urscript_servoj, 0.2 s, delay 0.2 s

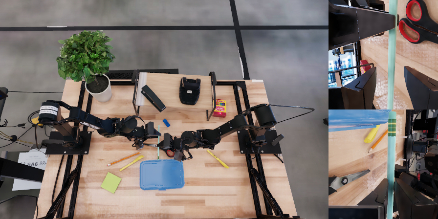R joints 8 108 45 37 8 -86, -39 22 96, 1 90 -44, 2 44 90, 6. L joints 4 96 32 36 3 91, 15 37 97, -1 -88 -47, 0 47 -88, 29. Camera -291 14 1051, 42 -1 -91, -1 -100 1
servoj([0.1424, 1.8894, 0.7881, 0.6421, 0.1314, -1.4928]) # right
rq_move(235) # right
servoj([0.0715, 1.6679, 0.5579, 0.6301, 0.0559, 1.5961]) # left
rq_move(164) # left

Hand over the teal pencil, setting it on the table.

rq_move(255) # right
servoj([0.0723, 1.6494, 0.5459, 0.6206, 0.0567, 1.5964]) # left
rq_move(160) # left
